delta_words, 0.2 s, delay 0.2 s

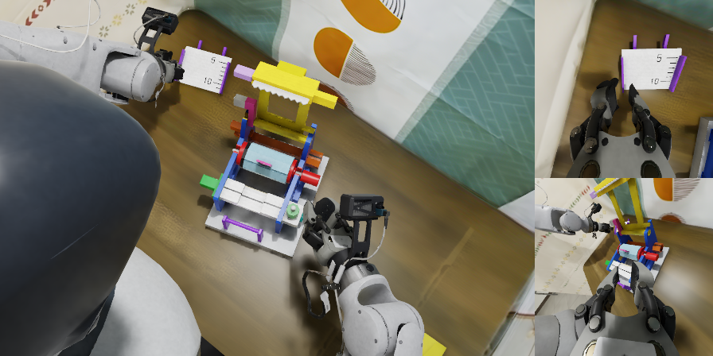R 80 875 259, -37 33 87, 84 51 16, 20. L -213 1041 639, 18 80 57, 95 0 -30, 16. Camera 1105, 0 94 33, 100 0 0

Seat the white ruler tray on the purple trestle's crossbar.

R right 0 L right 1 down 5 away 6 tipaway 0 close 1
